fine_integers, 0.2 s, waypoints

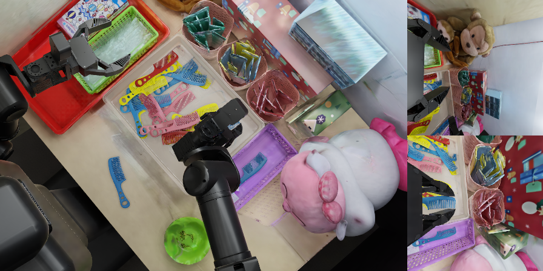R 544 -110 113, 53 -3 -85, -5 -100 1, 37. L 469 221 226, 94 -17 -29, -17 -98 1, 94. Camera 400 -159 1262, 5 6 -100, 76 -66 0
54424,-11027,11310,29995,-746,8620,3721,46893,22094,22567,24249,-2029,18073,9440

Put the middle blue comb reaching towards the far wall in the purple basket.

53953,-11840,11394,30116,-517,8560,2614,46893,22094,22566,24249,-2029,18073,9440
